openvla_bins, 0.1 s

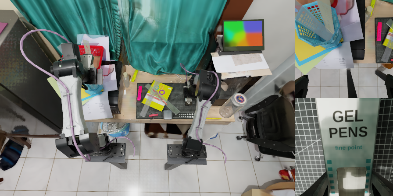R 294 -11 1189, -4 36 93, 100 1 3, 45. L -266 -93 769, -2 0 100, 100 1 2, 90. Camera 1081, 1 -46 -89

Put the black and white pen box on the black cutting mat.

128 129 129 128 128 128 121 128 128 128 128 128 128 255
